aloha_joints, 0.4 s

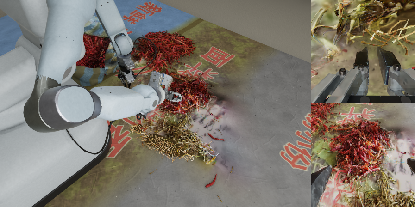R joints -121 49 43 113 32 -1 -7, 297 -338 226, 79 21 -58, 26 -97 0, 101. L joints -6 -89 114 -73 -56 34 11, 323 12 12, 2 2 -100, -95 31 -1, 14. Camera -344 -845 990, 51 48 -72, 69 -73 0
[-0.113, -1.556, 1.986, -1.277, -0.976, 0.595, 0.197, 0.14, -2.111, 0.861, 0.746, 1.972, 0.566, -0.012, -0.127, 1.00]

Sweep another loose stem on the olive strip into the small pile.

[-0.100, -1.570, 1.972, -1.271, -0.983, 0.596, 0.195, 0.14, -2.111, 0.861, 0.746, 1.972, 0.566, -0.012, -0.127, 1.00]
